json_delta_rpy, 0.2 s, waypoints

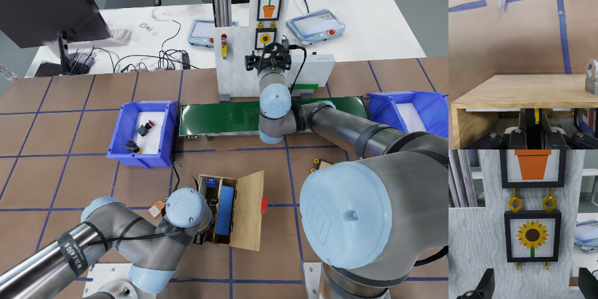R 795 -148 283, 95 -4 -32, -4 -100 0, 87. L 245 78 95, -1 1 -100, 99 -15 -1, 17. Camera 183 -26 814, 41 5 -91, -1 -100 -6

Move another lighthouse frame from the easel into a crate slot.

{"right": {"position": {"x": 0.0, "y": -0.1, "z": 0.0}, "rotation": {"roll": 0.0, "pitch": 0.1, "yaw": 0.1}, "grip": 1.00}, "left": {"position": {"x": 0.1, "y": 0.0, "z": -0.1}, "rotation": {"roll": -0.1, "pitch": 0.0, "yaw": 0.0}, "grip": 0.07}}
